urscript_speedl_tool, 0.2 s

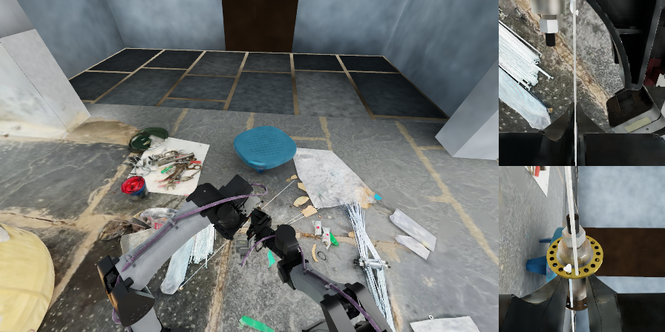R 4 657 408, -73 5 68, -2 -100 5, 17. L -64 638 306, 20 95 23, 74 0 -67, 1. Camera 876, 0 71 70, 100 0 0

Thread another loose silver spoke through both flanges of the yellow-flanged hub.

speedl(in_tool([-0.010, 0.001, -0.004, 0.00, -0.08, 0.00]), a=5) # right
rq_move(255) # right
speedl(in_tool([-0.017, -0.007, -0.005, 0.03, -0.01, 0.02]), a=5) # left
rq_move(255) # left
